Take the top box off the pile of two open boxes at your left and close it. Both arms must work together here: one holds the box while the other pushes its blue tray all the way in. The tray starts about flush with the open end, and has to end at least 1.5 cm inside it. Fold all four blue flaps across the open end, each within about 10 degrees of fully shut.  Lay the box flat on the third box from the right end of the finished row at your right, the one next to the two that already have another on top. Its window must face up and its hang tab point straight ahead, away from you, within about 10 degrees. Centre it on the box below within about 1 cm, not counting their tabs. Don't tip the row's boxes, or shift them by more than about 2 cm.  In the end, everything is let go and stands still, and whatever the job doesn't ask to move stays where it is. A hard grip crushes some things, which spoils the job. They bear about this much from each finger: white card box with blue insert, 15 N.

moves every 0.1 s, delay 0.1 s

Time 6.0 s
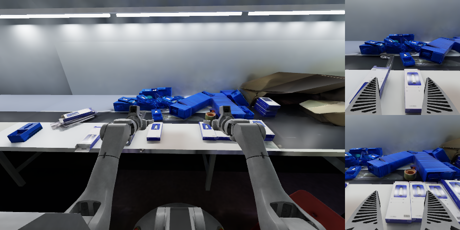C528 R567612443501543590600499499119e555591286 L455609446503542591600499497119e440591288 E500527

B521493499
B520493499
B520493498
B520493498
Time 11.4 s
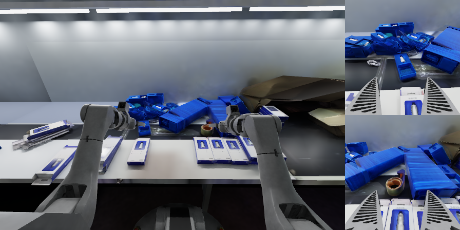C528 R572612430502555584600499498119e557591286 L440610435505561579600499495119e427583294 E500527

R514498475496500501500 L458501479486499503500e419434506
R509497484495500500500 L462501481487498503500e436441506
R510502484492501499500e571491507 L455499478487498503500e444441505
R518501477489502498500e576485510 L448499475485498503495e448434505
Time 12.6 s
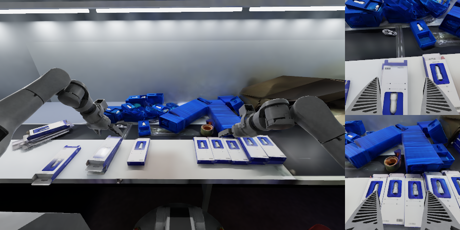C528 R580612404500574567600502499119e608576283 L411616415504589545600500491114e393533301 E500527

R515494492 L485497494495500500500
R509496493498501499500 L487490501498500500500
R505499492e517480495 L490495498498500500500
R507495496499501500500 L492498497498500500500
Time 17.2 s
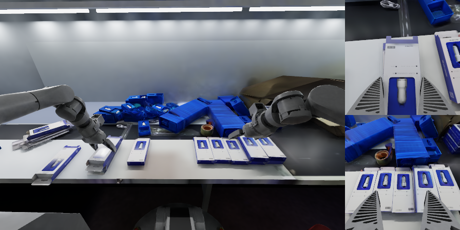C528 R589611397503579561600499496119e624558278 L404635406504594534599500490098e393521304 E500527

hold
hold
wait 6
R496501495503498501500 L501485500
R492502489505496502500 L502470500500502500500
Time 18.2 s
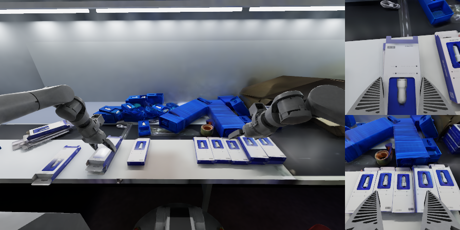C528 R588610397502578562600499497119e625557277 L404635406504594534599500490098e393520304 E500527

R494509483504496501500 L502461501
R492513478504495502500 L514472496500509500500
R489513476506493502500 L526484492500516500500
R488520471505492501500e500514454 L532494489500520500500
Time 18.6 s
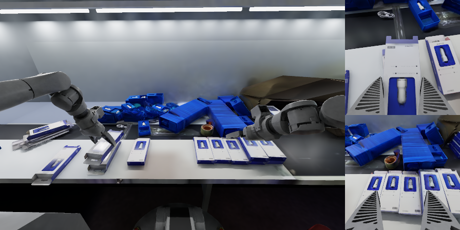C528 R583607394494571571600504504119e629554265 L408624405507594533598500481098e392516303 E500527

R485526467504491501500e487544454 L532496489500520500500
R483535461502493505500 L533497491501519500500e500489499
R482525466503493505500 L534497493501519499500e501489500
R483520469504493504500 L533491498502520499500
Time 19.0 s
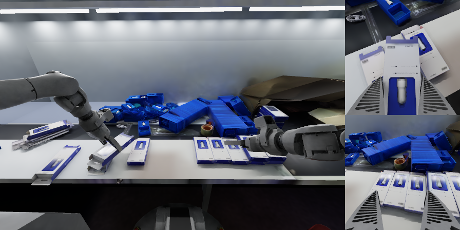C528 R577610386484562577598505516119e627562247 L421624399515595529589499454098e391513302 E500527

R484515473506493504500 L534495495501520499500
R485514474506493504500 L535498492501520499500
R486512475506493504500 L535499493501519499500
R486510476506493504500 L535500492501519500500
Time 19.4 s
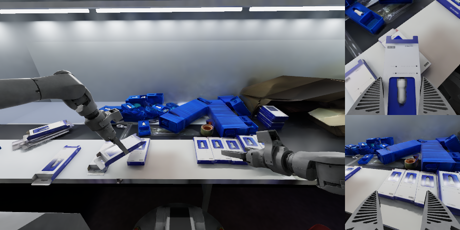C528 R570614377472553580596508528119e622567230 L434624396524594524573499431098e392511303 E500527

R486510476506494504500 L535500492501520500500
R487509477507494503495e484502466 L536500492501521499500
R487509477507493503495e484502469 L535500492501520499500
R489509478507493504500 L535500491500520500500
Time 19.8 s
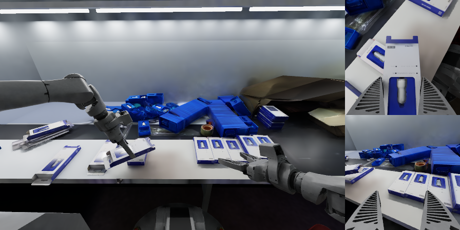C528 R563616369461542582591508540115e617568217 L447625392529594517551500414098e395511305 E500527

R489509478507494504500 L535501491500520500500
R489509478507494503500 L535501492501520499500
R489508479507493503500 L533502491501520499500
R489509480507493503500 L533502490500520500500
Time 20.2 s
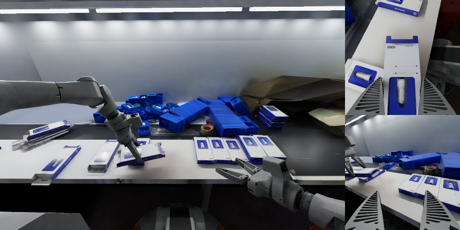C528 R556618360450531581586508550114e611569209 L460626387533594508525500403098e399511310 E500527

R489509480508494503500 L534501490500520500500
R489508481508494503500 L534501491500520500500
R489507483508494503500 L533502491500520500500
R488508483508493502500 L534503490500521500500
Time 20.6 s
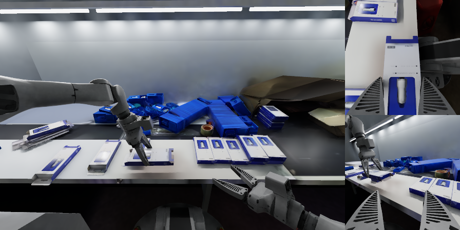C528 R550621351440519578580507560114e607571206 L473626383534594499498499400098e405511316 E500527

R488508483508493502500 L534504489500521499500
R488510484508493503495 L534505488500520499500
R487511485509493503495e479522509 L533506487500520500500
R487516488508494502500 L533506487500520500500
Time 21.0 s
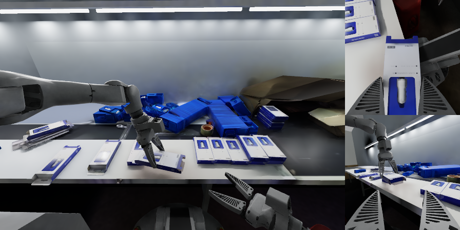C528 R543624343431508572572503569110e601577208 L486627378533594490470500405098e414512322 E500527

R486520491507495502500 L533506488500521500500
R490526499505497501500 L533508488499521500500
R494530507 L534508487499520500500e542501515
R496529510 L527517489500516500500e538503511
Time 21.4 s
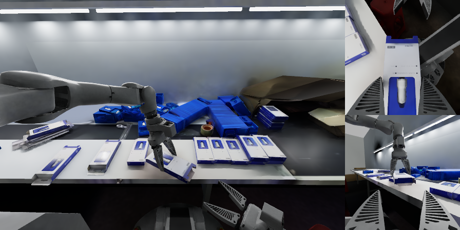C528 R537633340426500567567499574109e592586214 L497630373528594480444499417098e426515327 E500527

R496525508 L520519496501511499500
R497520507 L515520498501507499500
R498512504 L508514497500504500500
R495507506 L504511497e513501502
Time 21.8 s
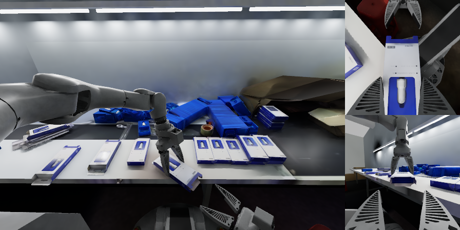C528 R535642342426500568568499574109e587592221 L504636371525594477433500426098e437517330 E500527

R492506507 L501512499e512499502
R492506508 L503507503
R494505507 L504505502
R495504506 L502505500
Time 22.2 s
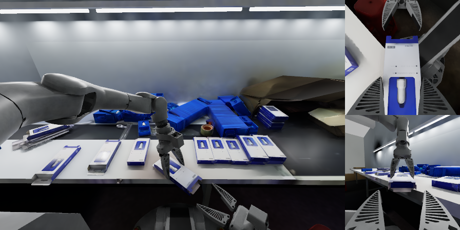C528 R532643345426499567567498574109e585594224 L504640371524594477433499426098e441518331 E500527

R496504505 L501505499
R496503504 L501505499e508497501
R495503504 L502505499e509496501
R495503505 L503500503
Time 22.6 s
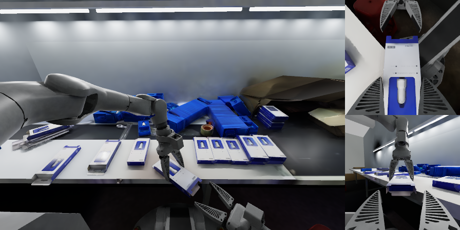C528 R531644347426499568568498574109e584594225 L504643370524594476433499426098e442518331 E500527

R496502504 L503501502
R499503502 L502501500
R500503500 L502501499
R500503499
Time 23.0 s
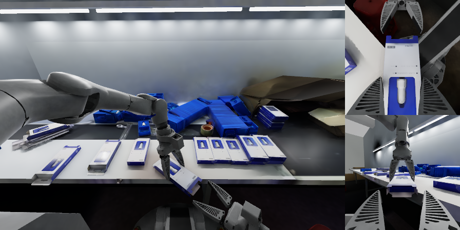C528 R529643348426499568568498574109e583595226 L504643371524594477433499426098e443518331 E500527

R500503499
R500503499
R500503499
hold
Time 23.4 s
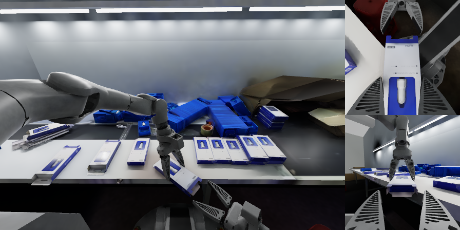C528 R529644348426500568568498574109e583595226 L505643371525594477433499426098e443518331 E500527

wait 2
R496501504
R492501507
R491499508
R493498508
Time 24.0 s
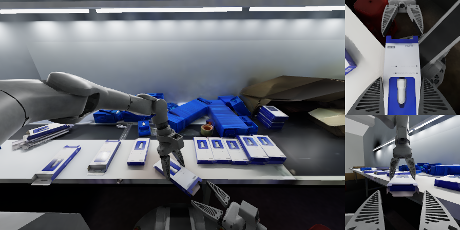C528 R528645349426501568568499574109e583595226 L505643371525594477433500426098e443518331 E500527

R494498507
R494498506
R495499506
R495498506
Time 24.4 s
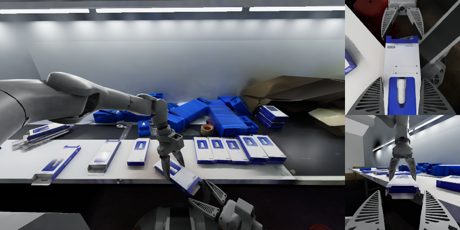C528 R525645351426500568568499574109e581596227 L505643371525594477433500426098e443518331 E500527

R495498506
R497498504500501501495
R498497503500501501495
R499498501500500500495
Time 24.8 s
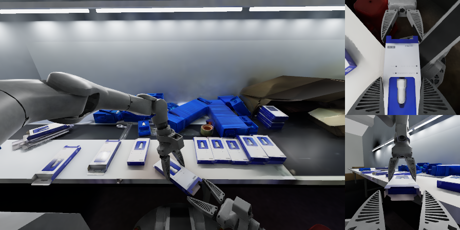C528 R524645353427500568568499573105e581596228 L505643371525594477433500426098e443518331 E500527

R499499500501500500495
R500500500500500500495
R500499500500500500495
R500498501501500500495
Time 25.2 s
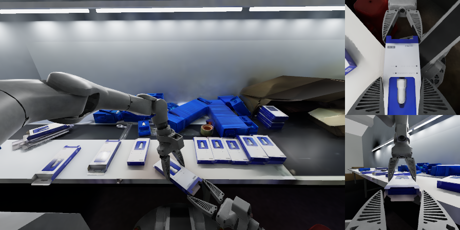C528 R524644353427500568568499573097e580596228 L505643371525594477433500426098e443518331 E500527

R501500500500500500495
R500500500500500500495
R500499500500500500495
R500500500500500500495
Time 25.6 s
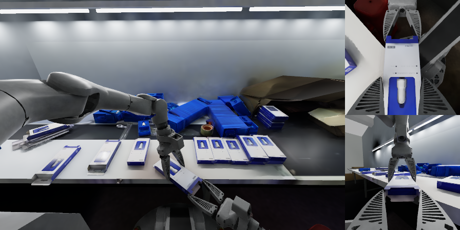C528 R524644353427500568568499573089e581596228 L505643371525594477433500426098e443518331 E500527

R500500500500500500495
hold
hold
hold
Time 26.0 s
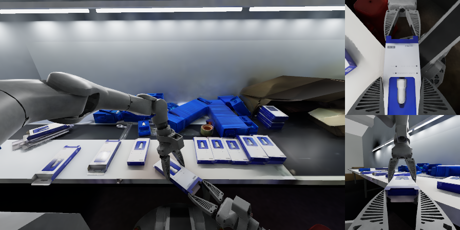C528 R524644353427500568568499573083e581596228 L505643371525594477433500426098e443518331 E500527

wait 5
R500500500500500500474
R500500500500500500474
R498500502500500500489
R495500505
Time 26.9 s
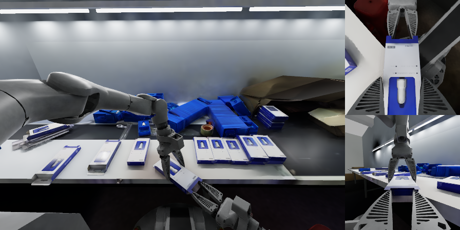C528 R524644353427500568568499573054e580596228 L505643371525594477433500426098e443518331 E500527

R494500506
R494499506
R496500503500500500460
R498499502500500500460
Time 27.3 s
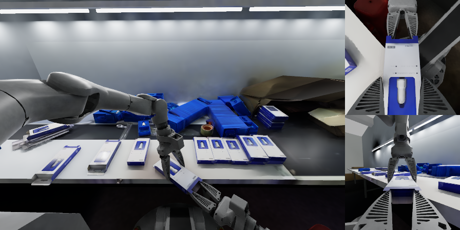C528 R522644354427500568568499573046e580597229 L505643371525594477433500426098e443518331 E500527

R500499502500500500464
R499499501500499500489
hold
hold
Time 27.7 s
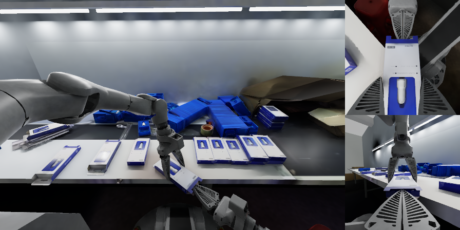C528 R522644355427500568568499573000e580597229 L505643371525594477433500426098e443518331 E500527

hold
R496499504
R494500506
R494500506
R495500505
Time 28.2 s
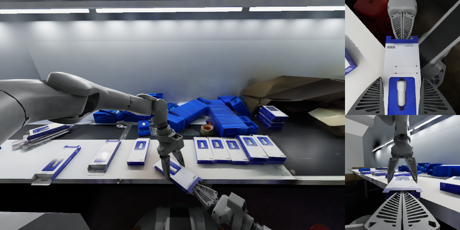C528 R520644356426500568568499574000e579597230 L505643371525594477433500426098e443518331 E500527

R495500505
R494500505
R494500505
R495500504
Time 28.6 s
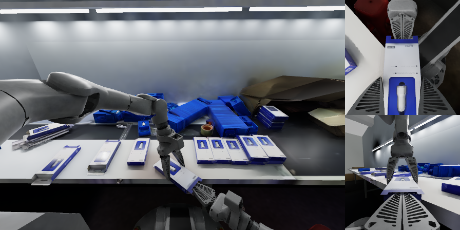C528 R518644358426500568568499574000e578598232 L505643371525594477433500426098e443518331 E500527

R497501503
hold
hold
hold
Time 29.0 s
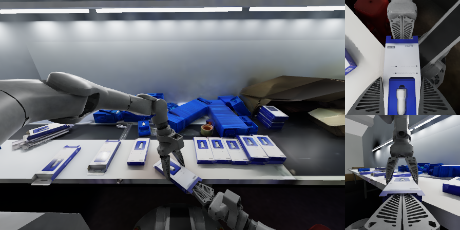C528 R517644359426500568568499574000e578598232 L505643371525594477433500426098e443518331 E500527

hold
R509499492501500500507
R518499484
R524500480
R522500479
R513485488
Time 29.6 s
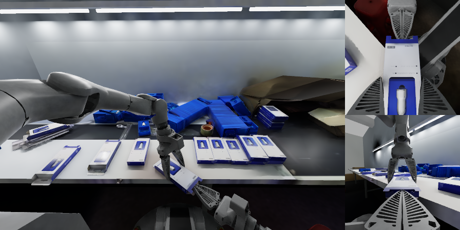C528 R523644354426500568568499574000e581596229 L505643371525594477433500426098e443518331 E500527

R504470495
R497479501
R494494503
R495504503
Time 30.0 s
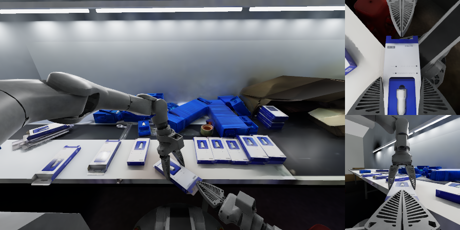C528 R525637353426500568568499574000e585594224 L505643371525594477433500426098e443518331 E500527

R496508503
R497509503
R497506503
R497504503
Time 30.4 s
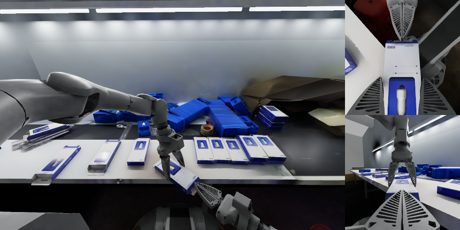C528 R523640354427500568568499573000e583595226 L505643371525594477433500426098e443518331 E500527

R496504503
R503503497500500500530
R510502491500500500530
R515505487500500500540
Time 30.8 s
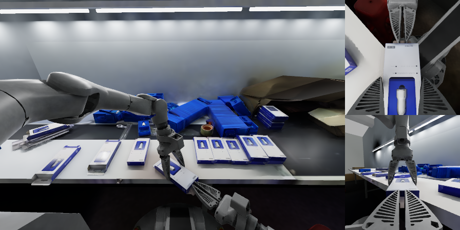C528 R523642354426500568568499574020e582596227 L505643371525594477433500426098e443518331 E500527

R516508486500500500527
R510520492500500500514
R505530497
R501520502
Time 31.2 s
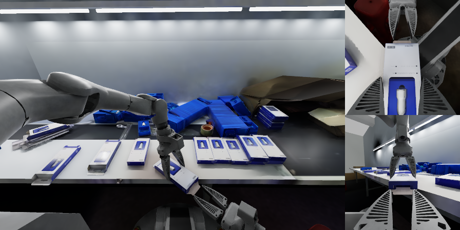C528 R527649349426501567567499574053e581596228 L505643371525594477433500426098e443518331 E500527

R497505508
R493500510
R494492508
R497484505
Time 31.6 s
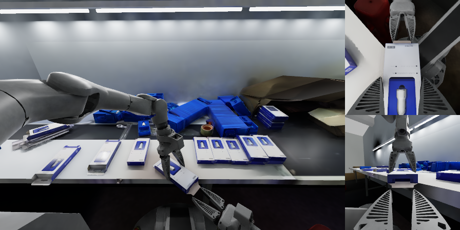C528 R526652351426500568568499574053e578598233 L505643371525594477433500426098e443518331 E500527

R496484502
R495489503
R494491504
R495491504
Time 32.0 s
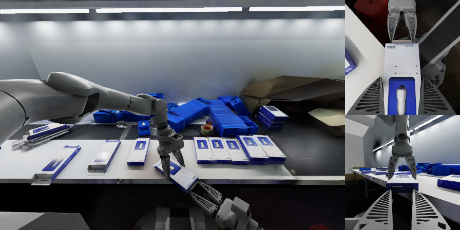C528 R523646354426500567567499574053e580597231 L505643371525594477433500426098e443518331 E500527

R496494503
R497497503
R498498502
R499498501
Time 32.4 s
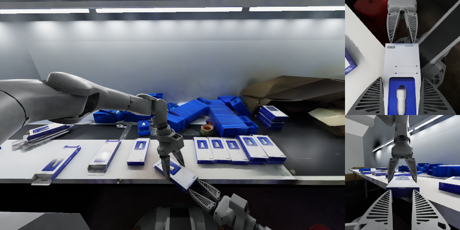C528 R522644355426500567567499574053e580597230 L505643371525594477433500426098e443518331 E500527

hold
hold
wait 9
R510493491499501498507 L501500499500500500514
R520488482497501497507 L501500499500500500513
